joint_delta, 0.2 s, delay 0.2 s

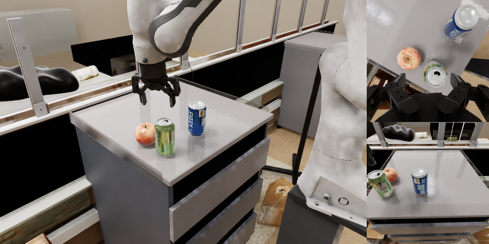R joints 44 4 -20 -133 -12 135 47, 481 183 176, 6 -16 -99, -86 -51 3, 85. Camera -137 694 545, 62 -62 -48, -71 -70 0

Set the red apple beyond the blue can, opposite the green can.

R417625520630682467120501
